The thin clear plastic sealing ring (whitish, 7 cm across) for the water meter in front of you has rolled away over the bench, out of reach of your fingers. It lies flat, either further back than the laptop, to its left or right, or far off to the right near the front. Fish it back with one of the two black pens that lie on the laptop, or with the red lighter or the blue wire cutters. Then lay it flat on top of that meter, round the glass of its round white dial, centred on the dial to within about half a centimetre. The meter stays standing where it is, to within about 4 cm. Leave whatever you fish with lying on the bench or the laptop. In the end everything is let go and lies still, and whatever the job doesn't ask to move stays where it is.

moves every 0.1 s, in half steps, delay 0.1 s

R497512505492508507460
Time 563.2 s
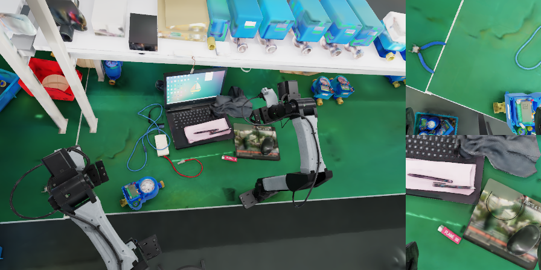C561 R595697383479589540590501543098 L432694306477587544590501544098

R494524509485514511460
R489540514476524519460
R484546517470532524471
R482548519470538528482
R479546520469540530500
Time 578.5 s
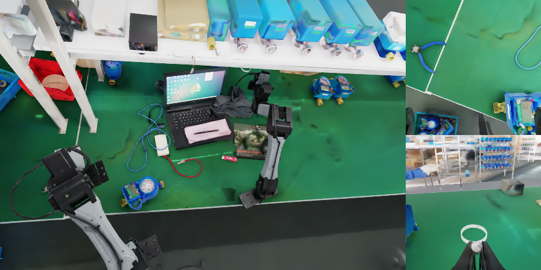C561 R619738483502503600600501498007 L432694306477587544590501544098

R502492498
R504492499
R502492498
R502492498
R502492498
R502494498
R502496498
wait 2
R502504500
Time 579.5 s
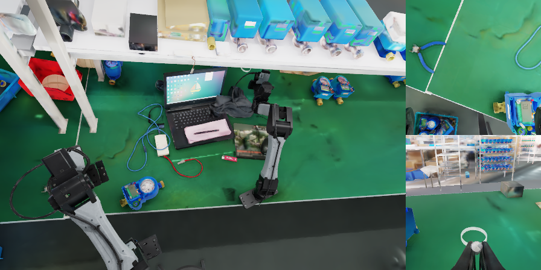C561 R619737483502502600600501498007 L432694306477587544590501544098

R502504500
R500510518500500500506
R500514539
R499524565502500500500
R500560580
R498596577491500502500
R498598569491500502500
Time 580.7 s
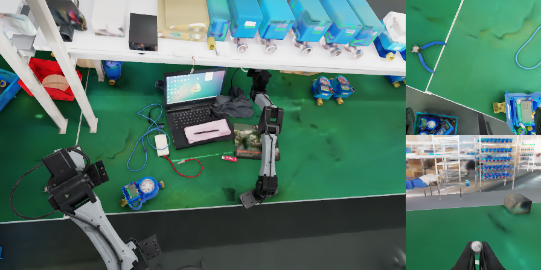C561 R620736507502496600600501498007 L432694306477587544590501544098

R493608523484500501500
R495612515482500500500
R515594497475504501500
R537576481471506502500
R560558468467510503500
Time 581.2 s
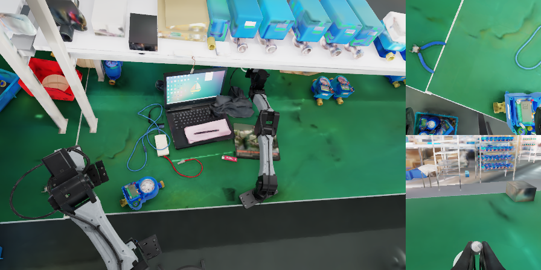C561 R620749509502508600600501498007 L432694306477587544590501544098

R578516461471512502500
R595486456473516503500
R598492453473516503500
R586500449473516504500
R577506446471514504500
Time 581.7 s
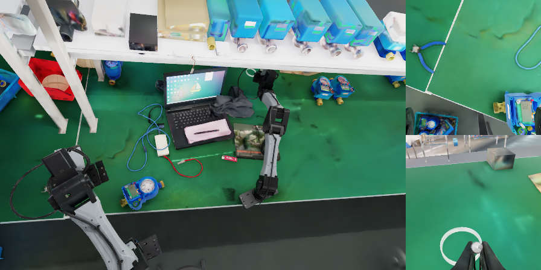C561 R636748500510529595599501489008 L432694306477587544590501544098

R571508441471514504500
R572506439473514504500
R571506433474514505500
R570508431474514505500
R562512427472514506500
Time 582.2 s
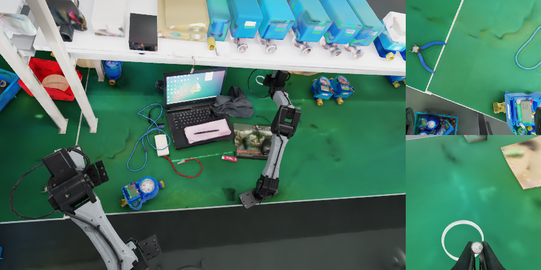C561 R649747488516548586598501481008 L432694306477587544590501544098

R558512426474514507500
R555512424474514507500
R553512421474514507500
R552512419474514507500
R550512418474514507500
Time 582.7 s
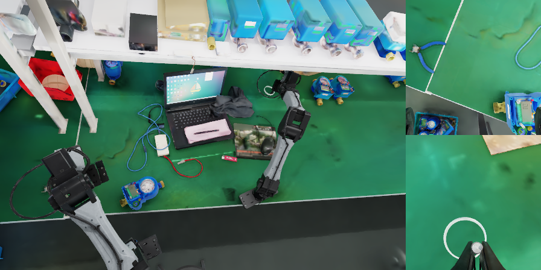C561 R659747472520564574596501473008 L432694306477587544590501544098

R546514416474514509500
R544514415476514509500
R541516412476514509500
R535516411476514509500
R531516410474514509500
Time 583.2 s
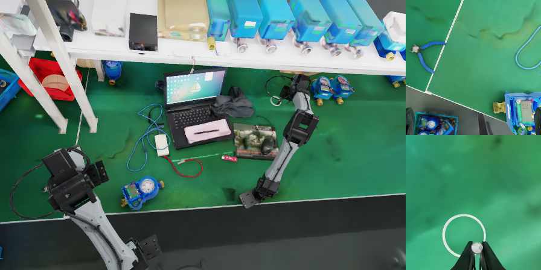C561 R667747455521577560594501465008 L432694306477587544590501544098

R529516410473512511500
R527516410475514511500
R525516409475514511500
R521518410475512511500
R518518416478512510500
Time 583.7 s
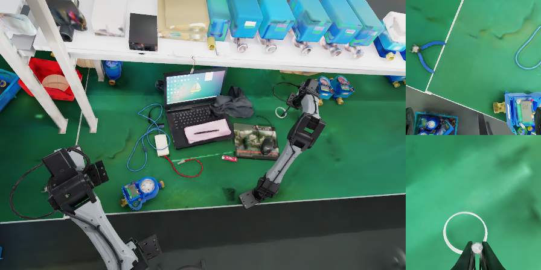C561 R671746437519588544591501458008 L432694306477587544590501544098

R513522435482510508500
R511494459487506505500
R511468478489504504500
R515450497
R521448515
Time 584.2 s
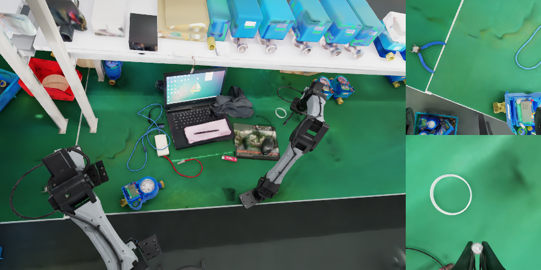C561 R672740428517592535589501454008 L432694306477587544590501544098

R515484507
R512512502
R511528498493504503500
R511530498493502503500
R510530500493502503500
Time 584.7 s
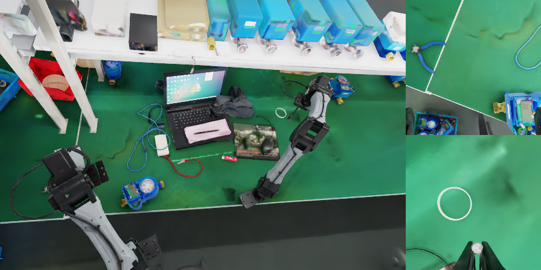C561 R673734429518591538589501454008 L432694306477587544590501544098

R510530500493502503500
R506526499493502503500
R502516498
hold
hold
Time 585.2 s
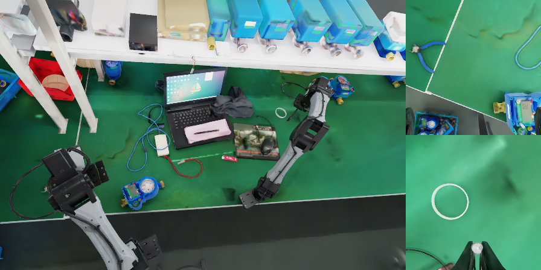C561 R674738429517592534588501453008 L432694306477587544590501544098

hold
R506506483493504503500
R511516466486506507500
R518528442477510512500
R520538433474512515500
R517542428472512519500
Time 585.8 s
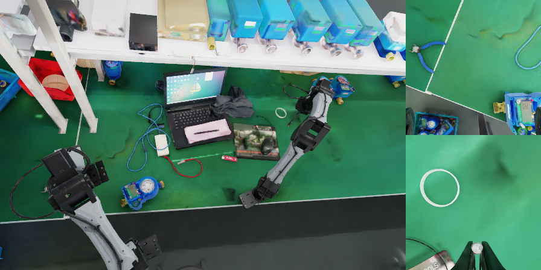C561 R676742420513597523586500449008 L432694306477587544590501544098

R515542428472512519500
R513540429472512519500
R509540428471512521500
R511548437474512519500
R515556446476512519500
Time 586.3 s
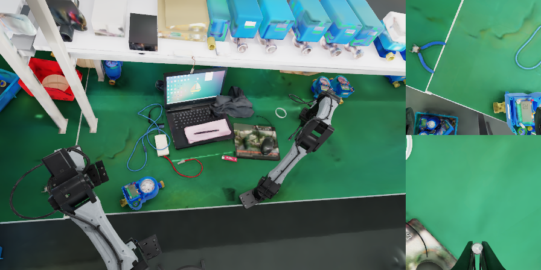C561 R679750404500600501581500441007 L432694306477587544590501544098

R521566480483508513500
R525568509492504507500
R515548517
R509544516500500500500
R510548519
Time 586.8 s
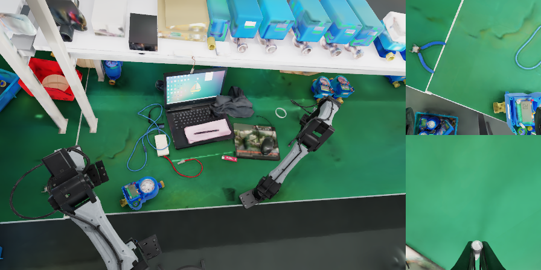C561 R684759403495600494578500438008 L432694306477587544590501544098

R510552519502500498500
R505544513
R503540507502500500500
R496540501
R493544496498500502500
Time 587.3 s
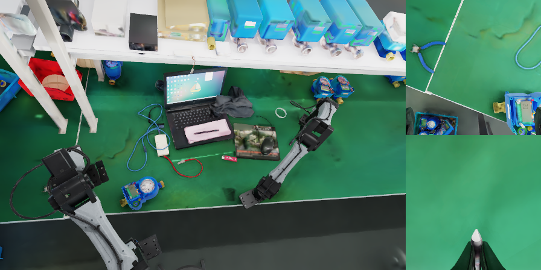C561 R687764407498600498578500438008 L432694306477587544590501544098

R493544496
R491542494498500502500
R491540494
R491540494498500502500
R489532494
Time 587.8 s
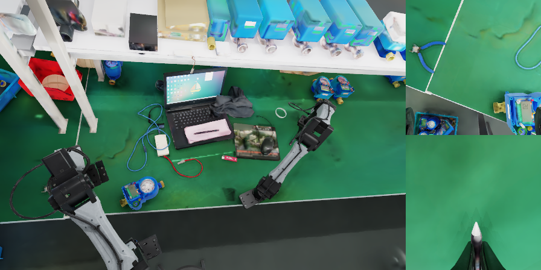C561 R688769408500600500578500438007 L432694306477587544590501544098

R489526492
R488520491
R488520491
R488520491
R488520491
R489516492
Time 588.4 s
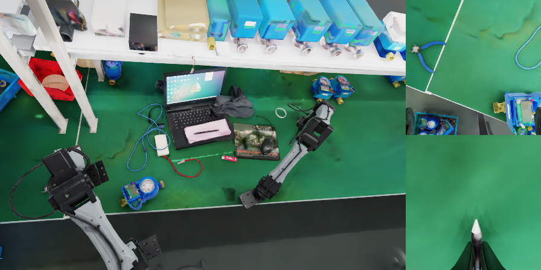C561 R687771408500600500578500438007 L432694306477587544590501544098

R493510494
R496506497
R496506497
R498504500
R500500500
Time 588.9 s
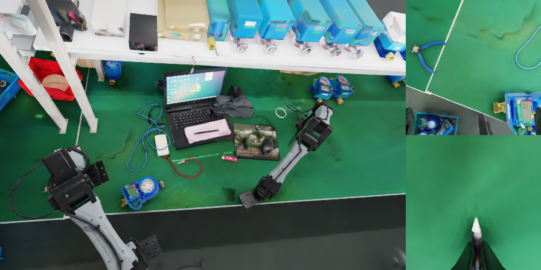C561 R687772407499600499578500438007 L432694306477587544590501544098

hold
R500500500502500500518
R500500500502500500518
R500498502502500500510
R499494504
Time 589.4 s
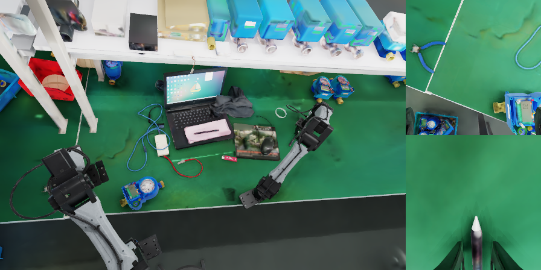C561 R686773407499600498578500438024 L432694306477587544590501544098

R501494504
R501496504
R498464508502500500530
R498430510502498498530
R493428542512492492540
R489442573522488484540
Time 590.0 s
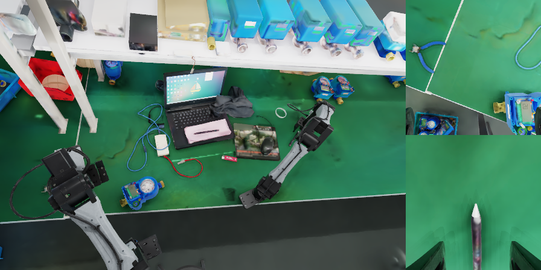C561 R687768407499600498578500438067 L432694306477587544590501544098

R474452585524484484532
R466452595526480483512
R466452595528482483500
R467454591528482483500
R462454586528484485500
